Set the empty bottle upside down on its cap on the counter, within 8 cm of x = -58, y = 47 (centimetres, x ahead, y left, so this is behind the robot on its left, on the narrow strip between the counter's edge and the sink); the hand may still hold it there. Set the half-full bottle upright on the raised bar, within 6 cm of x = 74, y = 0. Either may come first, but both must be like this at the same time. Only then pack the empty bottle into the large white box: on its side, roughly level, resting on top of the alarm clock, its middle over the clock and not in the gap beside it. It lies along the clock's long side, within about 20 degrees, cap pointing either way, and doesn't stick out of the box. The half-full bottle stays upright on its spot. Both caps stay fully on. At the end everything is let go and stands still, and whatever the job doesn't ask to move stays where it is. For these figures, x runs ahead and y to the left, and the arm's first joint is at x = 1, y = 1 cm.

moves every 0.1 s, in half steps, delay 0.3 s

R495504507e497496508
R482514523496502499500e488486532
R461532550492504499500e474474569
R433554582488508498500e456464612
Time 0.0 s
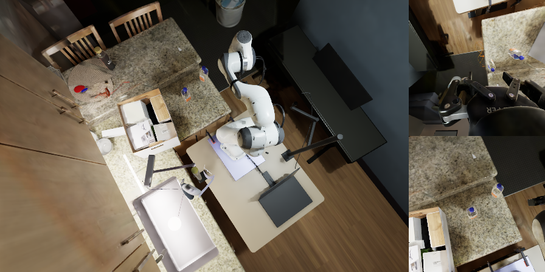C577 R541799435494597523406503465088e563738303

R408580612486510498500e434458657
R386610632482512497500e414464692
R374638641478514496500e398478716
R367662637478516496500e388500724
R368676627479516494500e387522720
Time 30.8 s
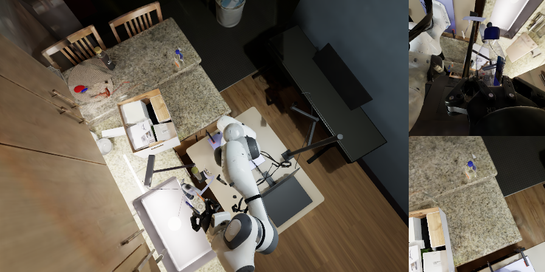C577 R491740228460576551427507432055e537747283

R484506499498506498490
R484508499498506498490
R486510498499504496490
R489508496
R490506496
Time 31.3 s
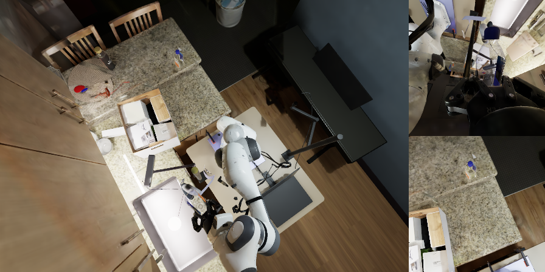C577 R492740228460576552426506433055e537748282

R494504497
hold
R502496500
R504494503
R504496503
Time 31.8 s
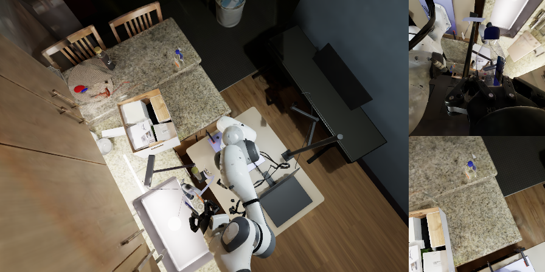C577 R490742227463577552425507435055e537750279

hold
R499498504
R497498504
R497498504
R497498504
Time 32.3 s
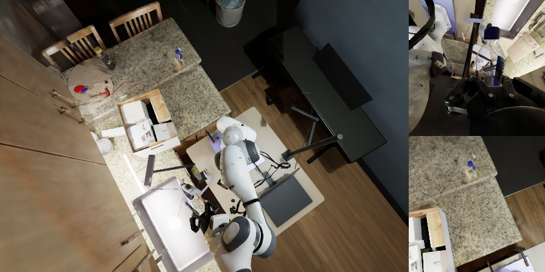C577 R490741227463577551425508434055e537750279

R497498504
R497498504
R497498504
hold
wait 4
R499500496
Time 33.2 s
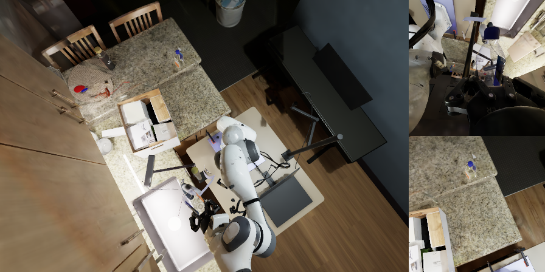C577 R490741228462577552425508434055e536749280

R499500496
R492506486499500504490e499504496
R477526459503502517490e496512485
R455554419510502534490e493528468
R435592371517500556490e491546448
R425630323523492577490e492568428
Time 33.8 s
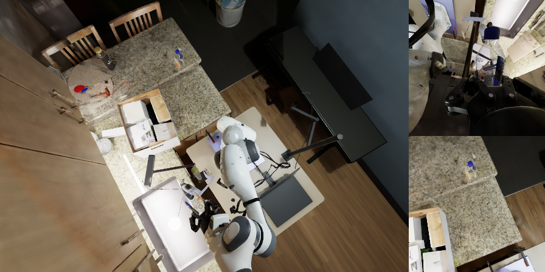C577 R489741227461576551426507434055e536751279

R432666281527480592490e497586412
R462628335522482571490e504568432
R485644317522468575490e510578431
R512666287519446580490e516584432
R519620333513454563490e516562452
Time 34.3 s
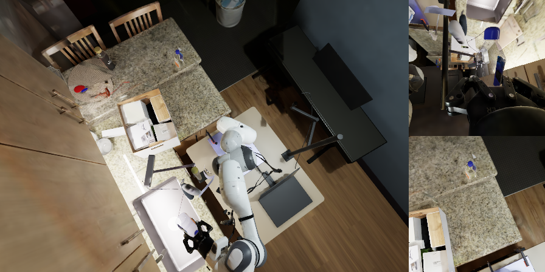C577 R476765197431547555433486427055e534759270

R557672311517436566490e522578445
R597720291519416564490e528590444
R587670338514430549490e523568459
R629722344517420544490e530582456
R661756355520408536490e533586459
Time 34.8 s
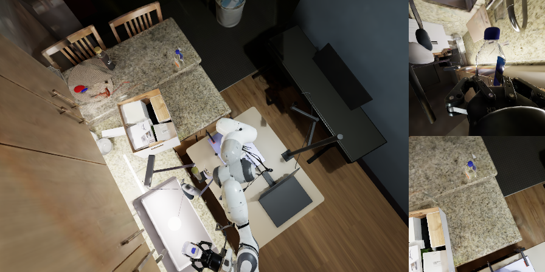C577 R478793166406512533465476409055e536773260

R633688391514426525490e529562473
R654716419517424519490e533568473
R660714440518424513490e532564477
R662704455519426509490e532558481
R634656475511444506490e529548485
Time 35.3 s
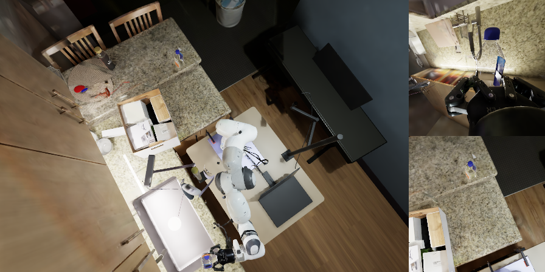C577 R501845139403490479522491403055e539789252

R591582481503464505490e524530492
R557518477495480503490
R539484472493486503490
R533474471491490503490
R533476473491490503490
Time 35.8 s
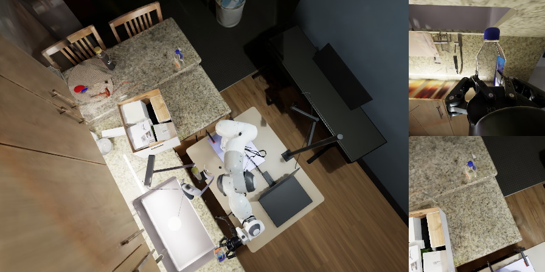C577 R518876137413492451549503413055e542797249

R533478473491490503490
R528482478492492501490
R521488485494494501490
R512494492
R503498496
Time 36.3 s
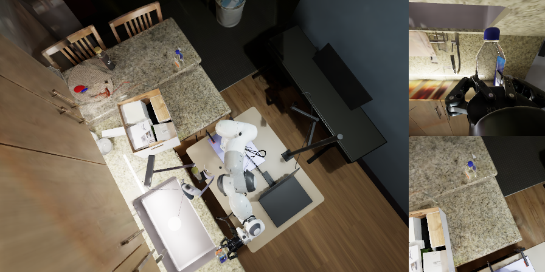C577 R521874135415491447553501415055e543797249

hold
R496502499
hold
hold
hold
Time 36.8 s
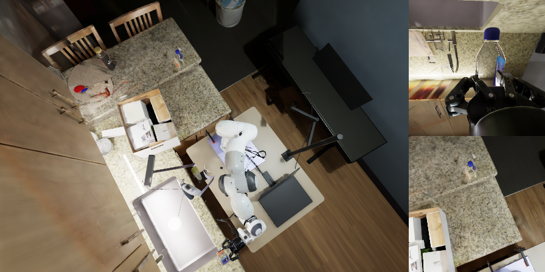C577 R523873134416489446554500416055e544797249

hold
R500508502
R500514502502502498490
R500518502
R500524502
R500528502
R498528502
R498528500
R500526500
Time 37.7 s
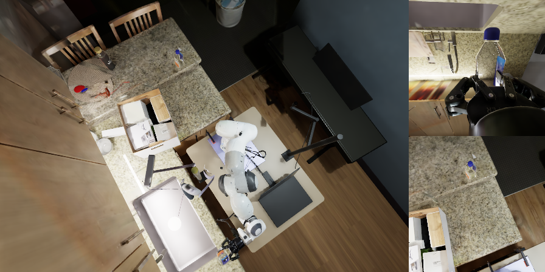C577 R523874134416490446554500416055e544797249

R500524498
R500524498
R500526498
R500524498
R500526498
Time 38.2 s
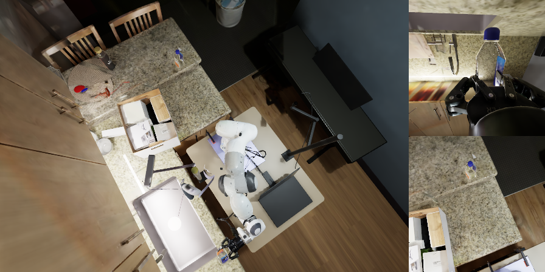C577 R522878134416491446554501416055e544800249

R502526498
R502524498
R502524498
R500524498
R500524498
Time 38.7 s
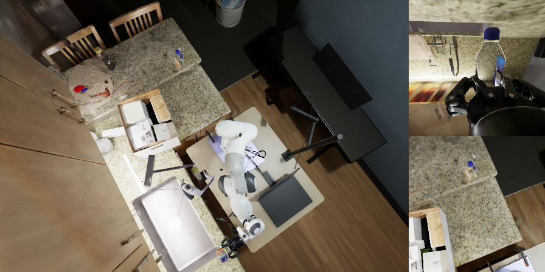C577 R522881134416491446554501416055e544802248

R500526498
R500526498
R500500500
R500500500
hold
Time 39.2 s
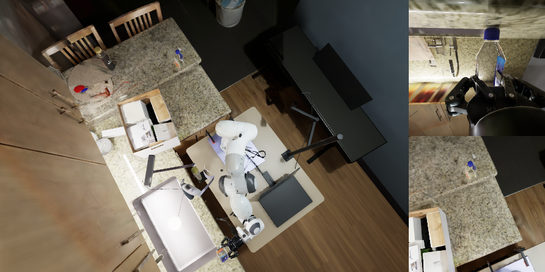C577 R522883134416490446554501416055e545804248

hold
R500506502
R500510502
R500510502
R500510502
R500510502
R500508502
R500508502
R500508502
R502508502
R502508502
R501508504
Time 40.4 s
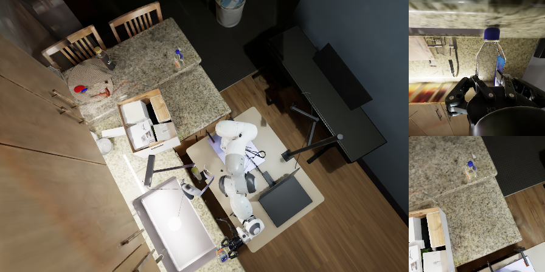C577 R522883133416490446554500416055e545805248

R501508504
R501508504
R501508504
R501508504
R501508504
R499496504
R498484502
R495438503505502497490
R495392505505504495490
R489352518510512488490
R484328534517518483490
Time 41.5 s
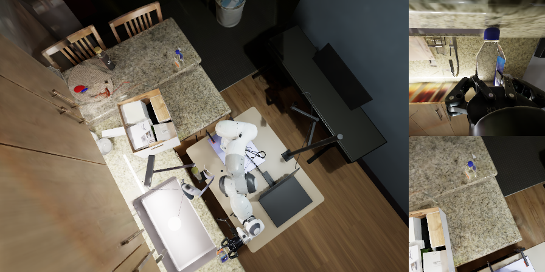C577 R522883133416490447554500416055e545803248

R486364536517514487490
R481368552519514485490
R474376567521516483490
R465372585524522480490
R459358594524524478490
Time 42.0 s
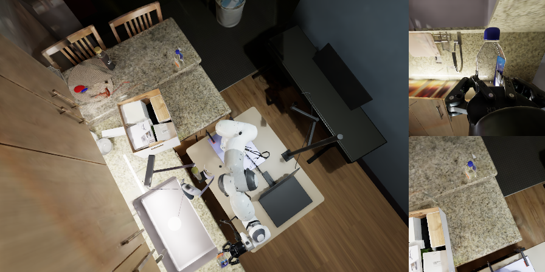C577 R521860134410499456544499410055e542789252

R468386578518516487490
R467390588520516487490
R461396599523520486490
R452390613523524482490
R446374623523528482490
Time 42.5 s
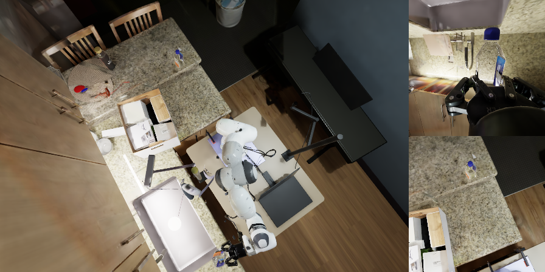C577 R514841144405516472529503404055e537772260

R461398599518518489490
R460400603518518489490
R457404610518522487490
R447396621521526483490
R438382625520528481490
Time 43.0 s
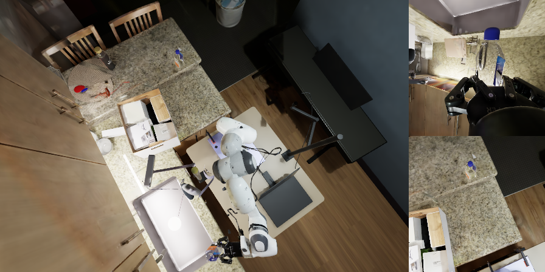C577 R506824158406531489514510402055e534758271

R455406598515520486490
R455406596513520486490
R454406600513522482490
R445396606512524478490
R437382609510526475490
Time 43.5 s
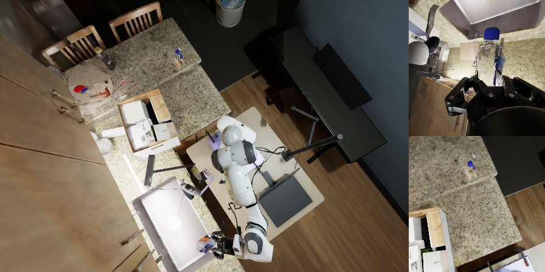C577 R496809174410543507500517401055e533749282

R432376610507526473490
R435376608505524470490
R437380609501522470490
R437384607499522469490
R439388609497520471490
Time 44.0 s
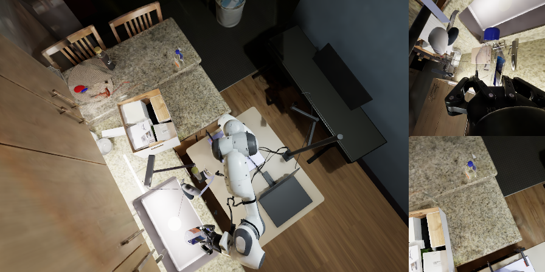C577 R483791189421557523487521403055e534742292

R439390609495518471490
R442394610493516470490
R444394612491514468490
R448396615489512470490
R450398615487510469490
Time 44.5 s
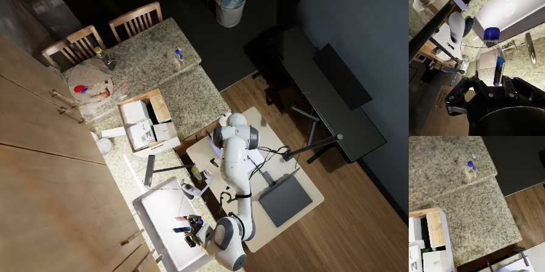C577 R469771206438573529478519404055e535738301

R454400616483508471490
R458402616480506472490
R463402617478504474490
R467404618478502476490
R471404619475500481490
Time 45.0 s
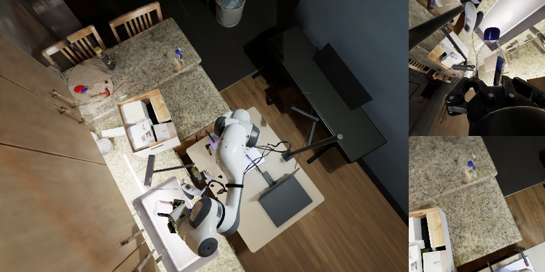C577 R456754223453585524473513404055e535736307

R474404617472498483490
R478402618469498489490
R480402616467496492490
R484400615466496496490
R485400613465496502490
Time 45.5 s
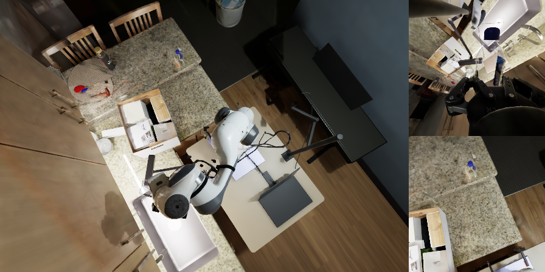C577 R445734246465593507472496404055e536734314

R495430578477496502490
R505460543487496502490
R512488510
R514500498
R513502498
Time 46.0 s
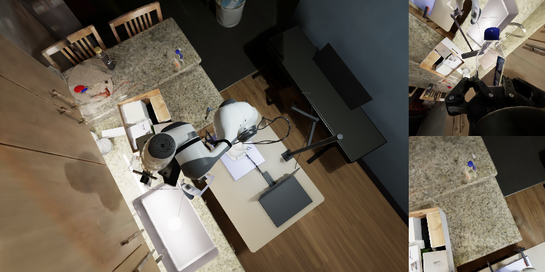C577 R440718264465593489472478407055e537733320

R512502500
R512502502
R510502504
R509502506
R507504505
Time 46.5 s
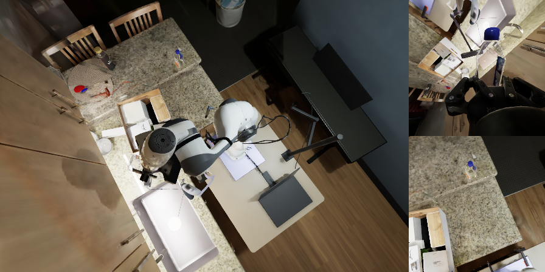C577 R440717264465593487473477406055e537733320

R505504505
R503504505
R502504502
hold
hold
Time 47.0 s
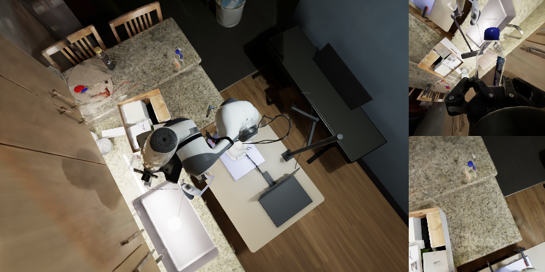C577 R441717264465593487474477406055e538733320

hold
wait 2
R478514512500506498490e494500501
R420560549505518493490e477502502
R345630611511538486490e454506506
R357616599510534488490e457506505
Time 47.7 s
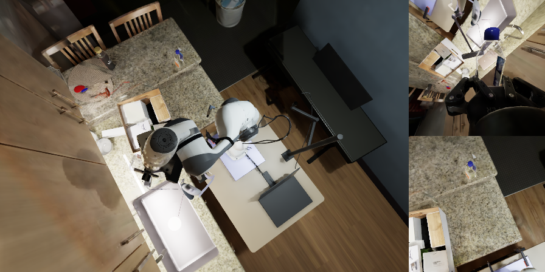C577 R442718265466593488473478406055e537733321

R316680661513548482490e435510511
R372632616510536488490e454508508
R352698696518552481490e442512520
R400644643514538488490e459510513
R393720731518552479490e442516529
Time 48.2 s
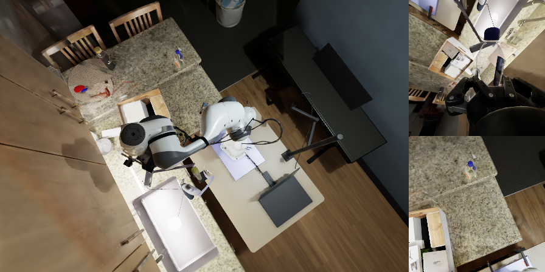C577 R416743287475597500452488413055e531734323

R429662666515540486490e457512523
R445736750518552477490e442518541
R468670675515538484490e458514531
R498732737517546474490e449522546
R505664659513532484490e462516532
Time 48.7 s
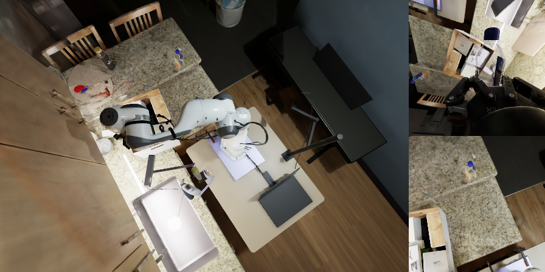C577 R398778326491599513429503430055e521737328

R540710704514540478490e458522545
R533644636511528486490e471516529
R565672663512532480490e469520541
R581668656512530480490e470520542
R573642630511526484490e475518536
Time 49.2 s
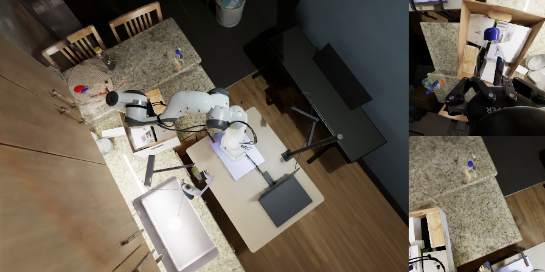C577 R401813363509598518416517448055e514740335

R543592579510516492490e482514523
R509538528509508497490
R488502498510502502490
R481490491510500502490
R481490493510500502490
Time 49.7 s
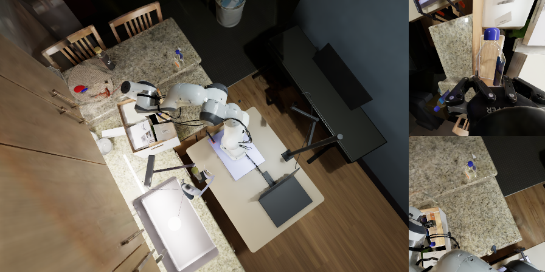C577 R417842390524596517412529463055e511742343

R485490495510500502490
R485492495508500501490
R488494498
R494496501
R497498506
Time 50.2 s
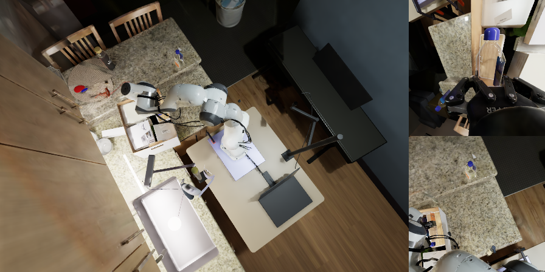C577 R415841388523595520411529464055e510743343

R499500506
R499502504
R499502504
hold
hold
